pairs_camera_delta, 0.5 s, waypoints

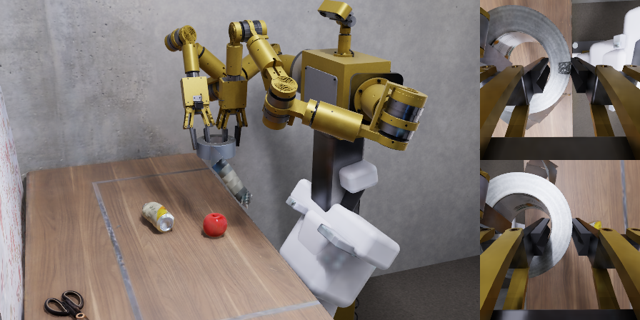R -127 -49 1835, 13 99 -7, -95 10 -28, 30. L -30 -60 1863, -4 87 48, 96 -10 27, 29. Camera 856, 0 -94 -34

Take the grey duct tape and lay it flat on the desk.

R: position x=+0 y=+0 z=+0 rotation rx=+0.1 ry=+0.4 rz=+0.0 grip=-30 | L: position x=+0 y=+0 z=+0 rotation rx=+0.0 ry=-0.3 rz=-0.1 grip=+25
